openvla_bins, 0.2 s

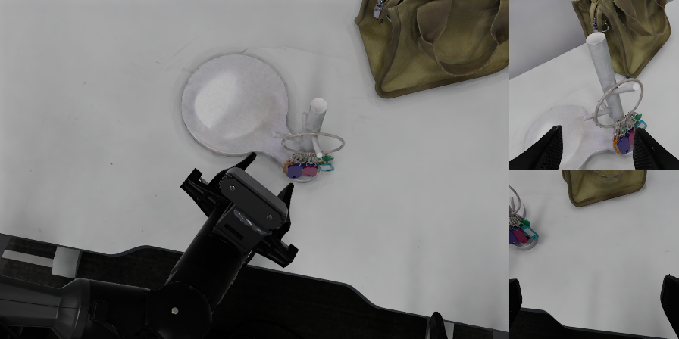R 253 175 686, -1 -67 74, 100 6 7, 99. L 14 10 724, 42 -61 67, 78 62 8, 50. Camera 938, 0 -28 -96

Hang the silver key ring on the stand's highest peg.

128 128 128 128 128 128 255 128 128 128 128 128 128 127
